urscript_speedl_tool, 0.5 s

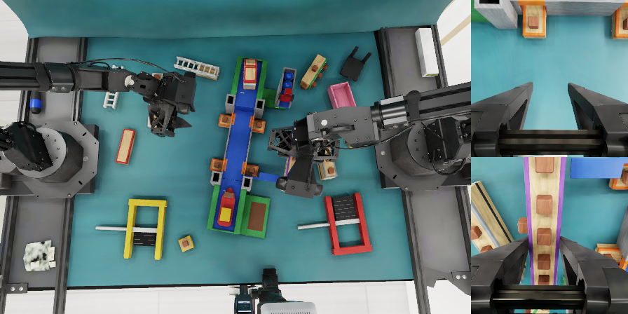R 150 714 162, 3 100 1, -98 3 19, 31. L -121 730 260, 50 86 -7, -15 1 -99, 38. Camera 800, 0 98 21, 100 0 0

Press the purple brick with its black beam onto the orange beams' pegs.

speedl(in_tool([-0.030, 0.119, -0.072, 0.00, -0.05, -0.03]), a=5) # right
rq_move(193) # right
speedl(in_tool([-0.001, 0.000, -0.001, 0.00, 0.00, 0.00]), a=5) # left
rq_move(107) # left
